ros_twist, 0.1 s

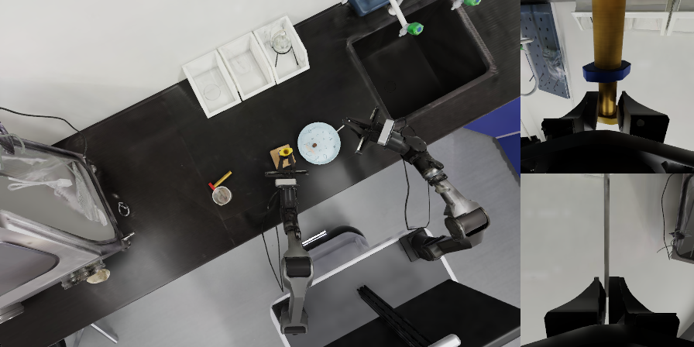R 558 -157 338, 78 63 1, -63 78 1, 2. L 571 42 147, 90 -41 12, 41 91 -1, 20. Camera 461 208 1237, 8 -4 -100, -45 -89 0

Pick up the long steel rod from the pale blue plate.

right_twist: {linear: {x: 0.000, y: 0.000, z: 0.000}, angular: {x: 0.00, y: 0.00, z: 0.00}}
right_gripper: {position: 0.000}
left_twist: {linear: {x: -0.002, y: -0.004, z: -0.044}, angular: {x: 0.00, y: 0.00, z: 0.00}}
left_gripper: {position: 0.000}
